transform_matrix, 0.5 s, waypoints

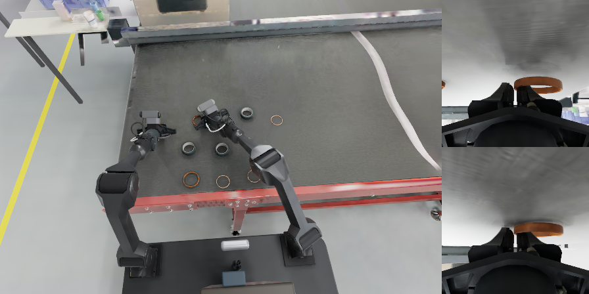R 581 14 17, 71 36 -60, -45 89 0, 4. L 537 217 36, 76 -9 -65, 12 99 1, 3. Camera -96 -6 936, 48 -3 -87, -11 -99 -2
right matrix: -0.533 -0.453 0.715 0.581 -0.271 0.892 0.363 0.014 -0.801 0.000 -0.598 0.017; gripper: 0.004
left matrix: -0.642 0.119 0.757 0.537 0.083 0.993 -0.085 0.217 -0.762 0.008 -0.648 0.036; gripper: 0.003

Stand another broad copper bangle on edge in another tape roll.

right matrix: -0.514 -0.452 0.729 0.585 -0.260 0.892 0.370 0.015 -0.817 0.001 -0.576 0.035; gripper: 0.000
left gripper: 0.000
